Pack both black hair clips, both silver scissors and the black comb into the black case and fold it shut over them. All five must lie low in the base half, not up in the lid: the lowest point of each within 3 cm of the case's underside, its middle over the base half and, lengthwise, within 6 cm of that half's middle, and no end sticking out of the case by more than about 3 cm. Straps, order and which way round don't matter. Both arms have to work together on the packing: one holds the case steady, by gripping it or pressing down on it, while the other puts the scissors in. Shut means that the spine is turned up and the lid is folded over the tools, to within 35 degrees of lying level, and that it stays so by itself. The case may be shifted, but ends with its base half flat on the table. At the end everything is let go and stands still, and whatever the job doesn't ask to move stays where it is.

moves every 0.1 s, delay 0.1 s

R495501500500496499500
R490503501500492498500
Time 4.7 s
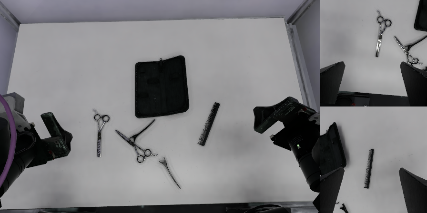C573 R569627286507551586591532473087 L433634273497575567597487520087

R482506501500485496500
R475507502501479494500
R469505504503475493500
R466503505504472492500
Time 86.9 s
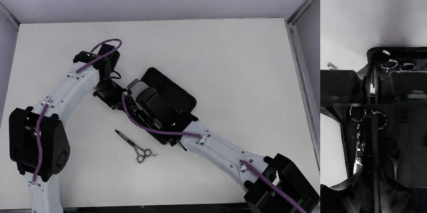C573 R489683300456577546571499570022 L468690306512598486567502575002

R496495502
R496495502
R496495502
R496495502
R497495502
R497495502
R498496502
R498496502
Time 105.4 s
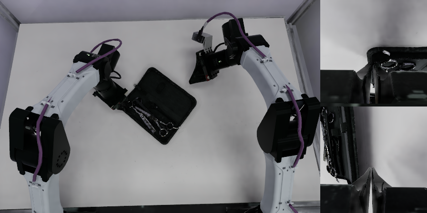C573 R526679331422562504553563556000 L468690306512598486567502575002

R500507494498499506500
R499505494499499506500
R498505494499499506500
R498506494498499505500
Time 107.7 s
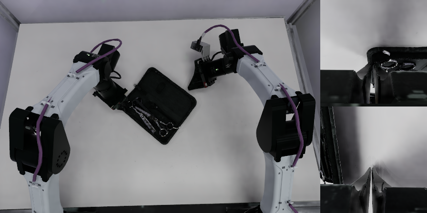C573 R526689329422562503553565555000 L468690306512598486567502575002

R474467478502499503500
R478457484503500503500
R482450487504501503500 L500500500500500500516
R481450482502500503500 L500500500500500500516
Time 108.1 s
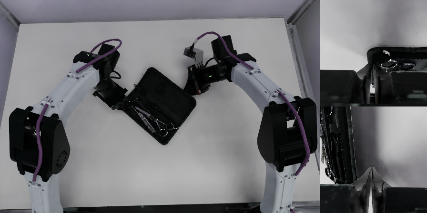C573 R519685321421561502552566554000 L468690306512598486567502574003

R477454477501500503500 L500491500500500500515
R476459474500500503500 L502482502
R475466471 L496469497503498501500
R474471470 L490457490504498503500
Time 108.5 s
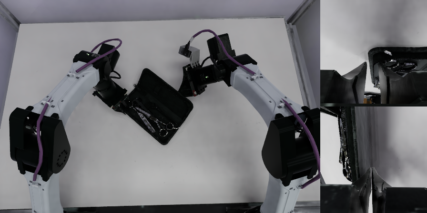C573 R513676316420560503551566555000 L468690306512598486568502573017

R481477478 L490458487503498503500
R483480480 L480455477506498506500
R484482482 L471458467507498508500
R484484481501500503500 L466464461506498510500
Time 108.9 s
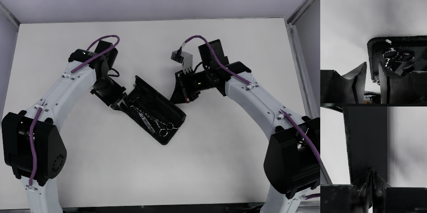C573 R508673310420560502551566554000 L467686307512599490568499573018

R481484478502500503500 L465462465510498511505
R480485477502499503500 L464462471512498511505
R482486479502500503500 L464466471511498511500
R482489481502500503500 L465461472512498512540
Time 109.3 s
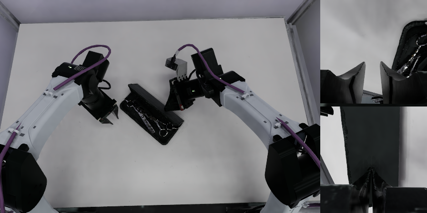C573 R503674303420561501552566554000 L458679294502600495568502573022

R482493482502501503500 L465459473512498512540
R485494484502501503500 L468462475510498511533
R486497485502500503500 L471464476508498511527
R487499487502500503500 L473467475506498511524
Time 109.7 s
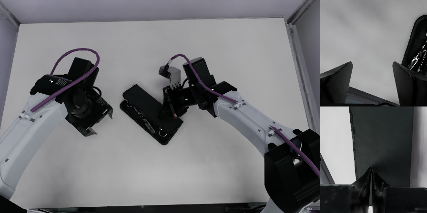C573 R498676298420561501552567554000 L452671289495600506568499573063

R488502489503500503500 L477477476502498509516
R489504490503500502500 L482483477500498507500
R490494490 L486487480499498505500
R491483490 L488490482498498505500
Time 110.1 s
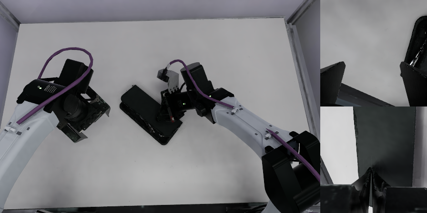C573 R496678296419559503551567554000 L449665287489599512568499573086

R497471493502498499514 L488490482498498504500
R503459496502498499507 L489490483498498504500
R514451505507499495527 L489490483499498504500
R525448514512499491518 L489490483499498504500
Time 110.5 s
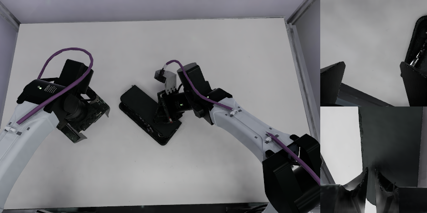C573 R495675295421561503552566554010 L448665287489599512568499573086

R524456513513498491517 L489490483499498504500
R533462517514499489526 L490490483499498503500
R539469518514499487525 L490490483499498503500
R538472516513500488518 L491489486499498503500
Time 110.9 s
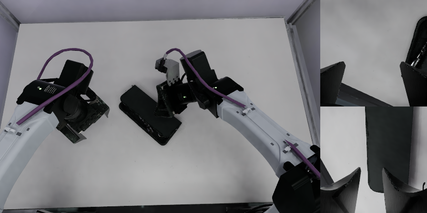C573 R499665300426566509556555562042 L448665286488599511568500573086

R536469517513499489524 L492491488499498502500
R532469514513499490523 L493491489499498502500
R528469513512499491517 L494492490
R526471511511499493500 L494491490
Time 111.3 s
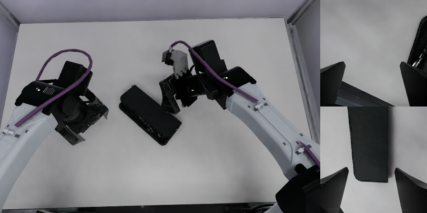C573 R506662306433573516562542567073 L447665285487599511568501573086

R523473508509499494500 L494491490
R520474507509499496512 L494491490
R518474506508499497512 L494491491
R516474506508499497509 L494491491
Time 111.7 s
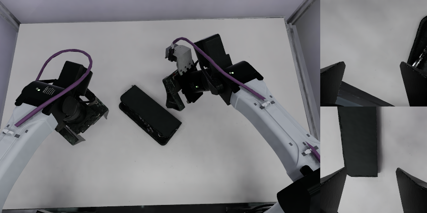C573 R510660308437576519563535569077 L447665285487599511568501573086

R516473506508500498500 L494492492
R515472507508500498500 L495493493
R515474506507500498500 L495494494
R512475505506500499500 L496494494
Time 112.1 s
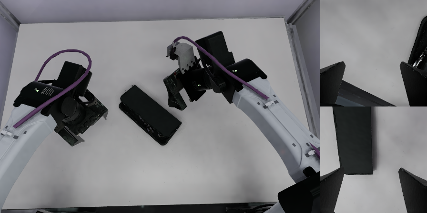C573 R513658310440577522564530571085 L447664285487599510568501573086

R510477503506500500500 L495494494
R509480501505500501500 L495494494
R509481500504500501500 L495494494
R508481500504500501500 L495494494
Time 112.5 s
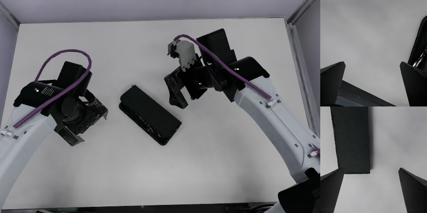C573 R514657311441578523564528571085 L447664285487599510568501573086

R508481500504500501500 L495494494
R508481500504500501500 L496495494
R508481500504500501500 L497497496
R508481500504500501500 L498500497
R508481500504500502500 L499502499
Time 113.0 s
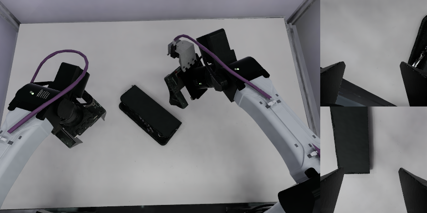C573 R514657311441578523564527572085 L446662283486598511567501574086

R507482500504500502500 L499502499
R504486500503500502500 L499502500
R501492499
R500496499
